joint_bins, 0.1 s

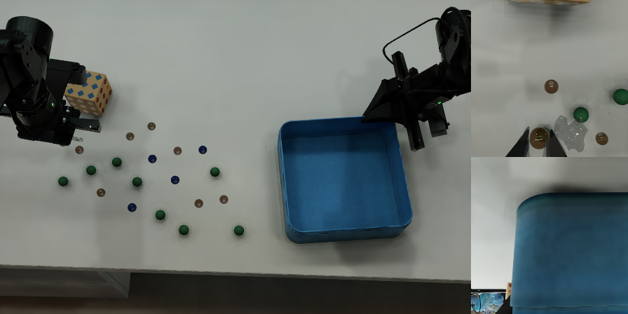R joints -1 138 118 -73 -41 83, 459 -193 56, -5 66 -75, -100 -7 1, 3. L joints 0 119 101 -70 0 10, 409 305 69, 1 0 -100, -18 -98 0, 13. Camera 26 0 872, 40 3 -91, 2 -100 -2

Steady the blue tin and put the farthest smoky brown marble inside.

128 128 128 128 128 128 0 122 126 130 128 128 122 0
